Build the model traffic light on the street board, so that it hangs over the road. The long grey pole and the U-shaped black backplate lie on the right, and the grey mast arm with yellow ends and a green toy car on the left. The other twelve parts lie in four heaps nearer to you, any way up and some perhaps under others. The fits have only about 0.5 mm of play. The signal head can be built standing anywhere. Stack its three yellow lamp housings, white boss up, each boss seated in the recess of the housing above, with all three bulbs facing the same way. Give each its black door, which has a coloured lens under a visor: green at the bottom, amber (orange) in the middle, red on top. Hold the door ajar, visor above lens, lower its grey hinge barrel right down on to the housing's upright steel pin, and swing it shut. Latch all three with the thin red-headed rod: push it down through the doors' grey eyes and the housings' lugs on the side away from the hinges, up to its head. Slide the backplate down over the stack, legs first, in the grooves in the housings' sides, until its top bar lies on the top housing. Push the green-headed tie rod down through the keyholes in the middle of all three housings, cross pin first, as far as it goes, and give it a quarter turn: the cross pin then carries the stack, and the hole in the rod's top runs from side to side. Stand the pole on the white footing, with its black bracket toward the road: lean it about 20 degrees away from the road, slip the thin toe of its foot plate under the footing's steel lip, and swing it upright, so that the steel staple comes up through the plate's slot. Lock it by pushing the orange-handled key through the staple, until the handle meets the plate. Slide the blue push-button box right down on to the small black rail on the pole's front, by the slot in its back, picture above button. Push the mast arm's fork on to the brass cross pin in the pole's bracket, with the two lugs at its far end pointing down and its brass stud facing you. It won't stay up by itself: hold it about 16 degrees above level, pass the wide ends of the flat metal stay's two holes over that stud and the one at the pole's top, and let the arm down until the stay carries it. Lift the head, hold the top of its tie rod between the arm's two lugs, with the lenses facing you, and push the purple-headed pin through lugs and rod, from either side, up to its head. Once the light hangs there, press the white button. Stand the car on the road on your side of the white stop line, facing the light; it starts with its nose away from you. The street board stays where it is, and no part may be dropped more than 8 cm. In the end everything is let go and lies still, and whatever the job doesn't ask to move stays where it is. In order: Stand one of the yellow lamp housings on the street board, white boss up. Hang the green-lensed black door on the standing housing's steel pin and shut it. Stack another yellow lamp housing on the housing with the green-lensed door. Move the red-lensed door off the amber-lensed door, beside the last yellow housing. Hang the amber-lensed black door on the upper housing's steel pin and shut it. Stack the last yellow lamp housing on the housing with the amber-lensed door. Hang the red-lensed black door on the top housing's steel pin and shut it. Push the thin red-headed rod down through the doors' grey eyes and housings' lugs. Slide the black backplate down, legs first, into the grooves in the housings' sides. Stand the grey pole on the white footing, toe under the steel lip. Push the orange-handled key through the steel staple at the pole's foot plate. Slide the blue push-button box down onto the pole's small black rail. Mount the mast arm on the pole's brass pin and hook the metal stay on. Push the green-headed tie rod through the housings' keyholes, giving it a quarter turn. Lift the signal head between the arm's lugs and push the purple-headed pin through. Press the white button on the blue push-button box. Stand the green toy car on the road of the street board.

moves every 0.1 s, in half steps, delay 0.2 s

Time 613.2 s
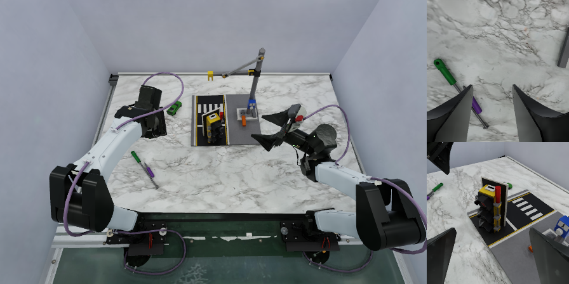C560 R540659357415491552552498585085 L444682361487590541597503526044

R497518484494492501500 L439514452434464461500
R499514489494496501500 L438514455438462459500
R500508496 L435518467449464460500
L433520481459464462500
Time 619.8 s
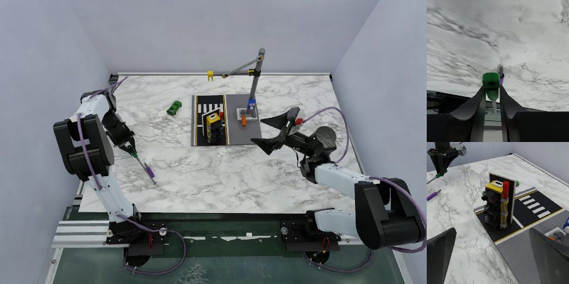C560 R539661354413492548548499588085 L423698351512598485576500565014

L500506500
L500506500
L500506500
L500506500
L500506500
L500506500
L500506500
L500504500
L503482501500504522490
L506460499500506547490
L531422514514516569490
L553382527529522582490
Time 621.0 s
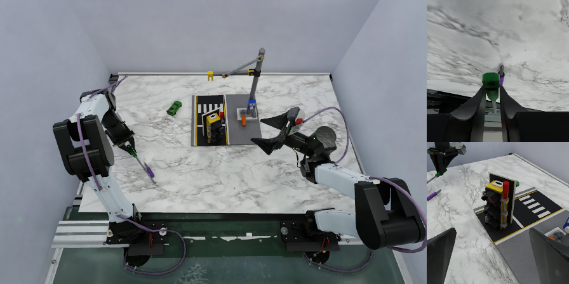C560 R539661354413492548548499588085 L423698351506598484577505563014

L569352542547524584490
L570344548557522581490
L567350545564518573490
L567356545568514567490
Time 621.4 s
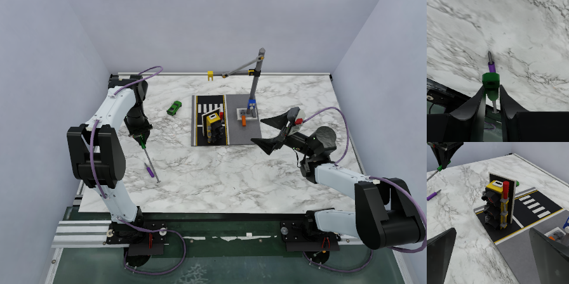C560 R539661354413492548548499588085 L439680358471596505584523549014

L569354546575512559490
L575346553584510550490
L579342553590508539490
L583340553592506529490
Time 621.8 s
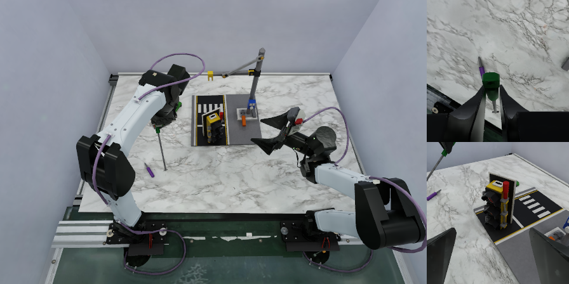C560 R539661354413492548548499588085 L456661364453579539585530543014

L580352550587504518490
L577364549583502511490
L572384547575500504490
L572396547569498500490
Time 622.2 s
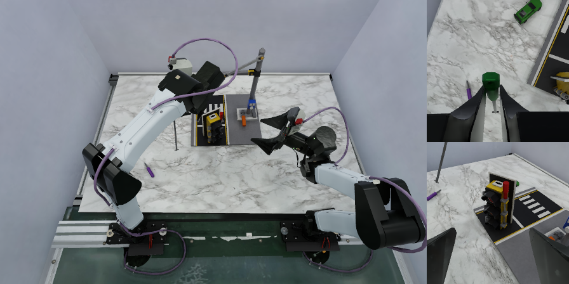C560 R539661354413492548548499588085 L472640368453555569588520543014

L568404545563496496490
L564406540559496494490
L561424535550496493490
L560438531541494493490
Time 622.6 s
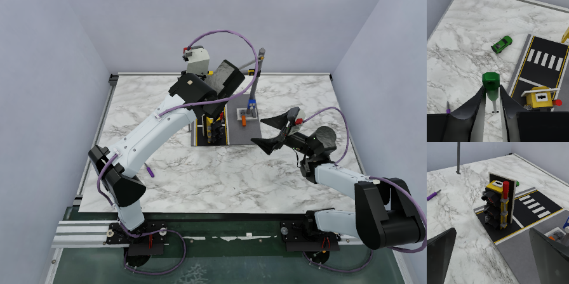C560 R539661354413492548548499588085 L484629372457537582590508543014

L562460532532494493490
L563480534524494495490
L553500532519494498490
L547506533516494497490
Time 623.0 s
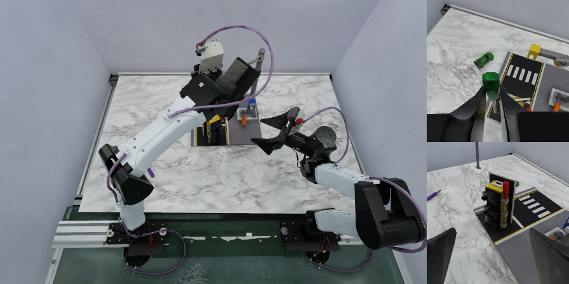C560 R539661354413492548548499588085 L494624375460528587591500542014

L533508526514492497490
L524504522514492497490
L514494515514492497490
L507486510513492496490
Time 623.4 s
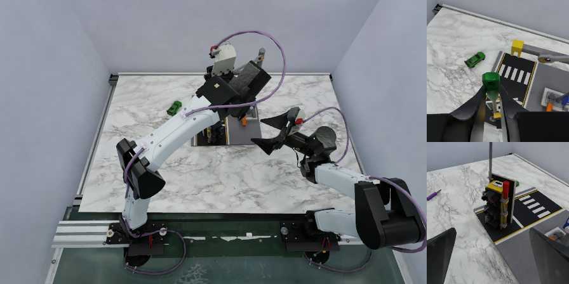C560 R539661354413492548548499588085 L500630379460528587591502541014

L503480507515492495490
L503480507515492495490
L501482506514492497490
L501482506514492497490
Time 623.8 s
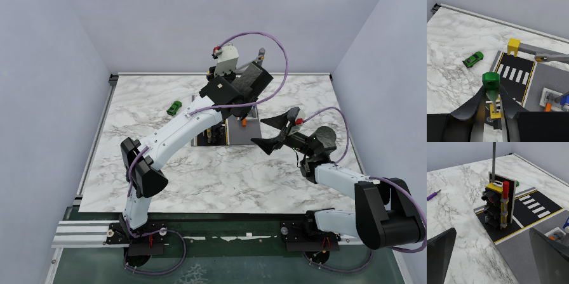C560 R539661354413492548548499588085 L501630379460528587591501541014

L501484506512494497490
L503490505510494497490
L502494504505496497490
hold
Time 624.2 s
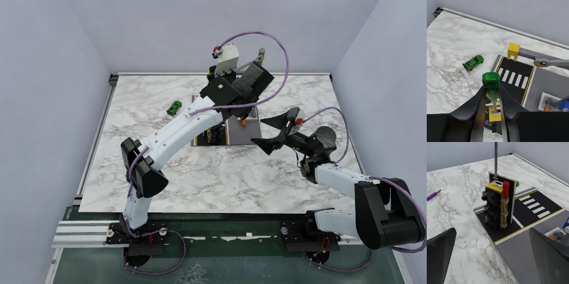C560 R539661354413492548548499588085 L500628380458524587590499544014

hold
hold
hold
hold
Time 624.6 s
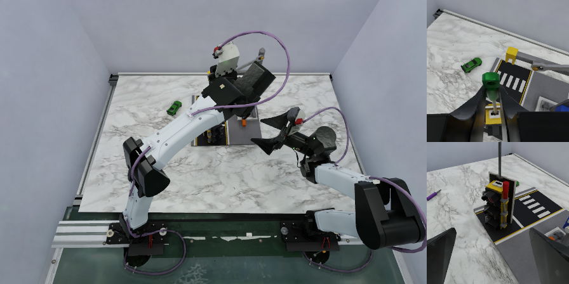C560 R539661354413492548548499588085 L501628380457523587589497545014

hold
hold
hold
hold
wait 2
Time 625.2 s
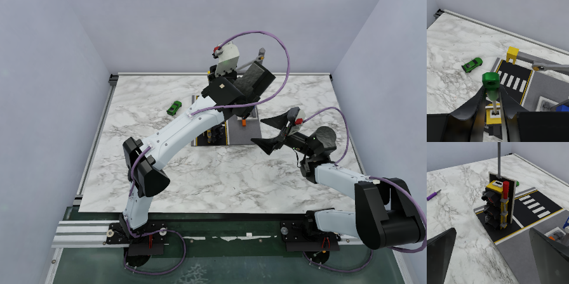C560 R539661354413492548548499588085 L501628380457523587589498545014

hold
L503506501
L503510501
L503516501
L504522500
L504520500
L502508499
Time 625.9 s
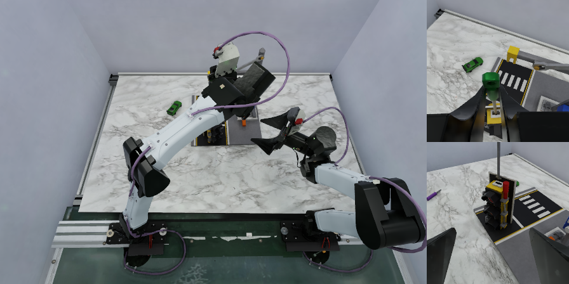C560 R539661354413492548548499588085 L501629380456523587589499545014

hold
hold
hold
hold
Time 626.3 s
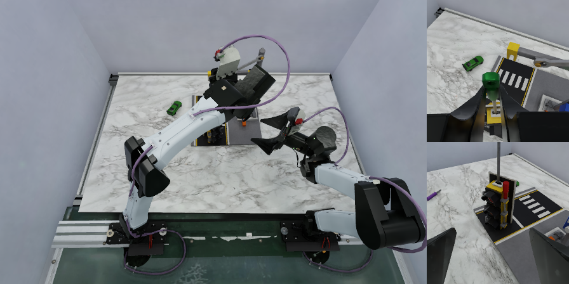C560 R539661354413492548548499588085 L501631380456523587589499545014

hold
L497494499
L497490499
L497490499
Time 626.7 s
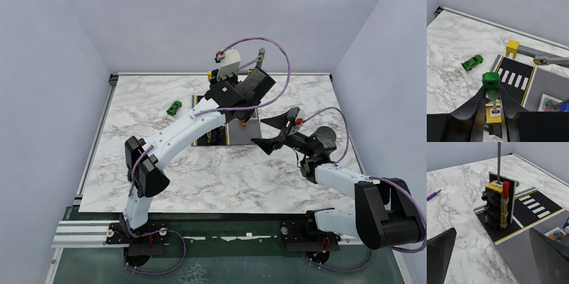C560 R539661354413492548548499588085 L501632380457523587589500545014

L499494498
hold
hold
L501504502
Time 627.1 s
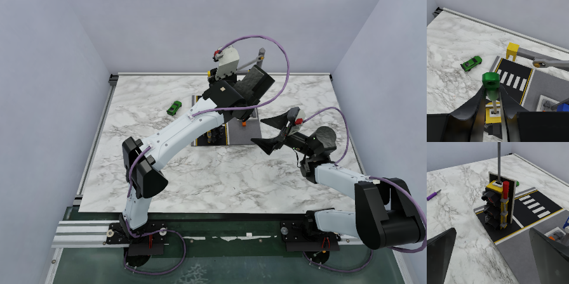C560 R539661354413492548548499588085 L501630380457523587589497545014

L501504502
L501506502
L502508504
L502508504
L502510504
L502512504
L501512502
L501512502
L499512503
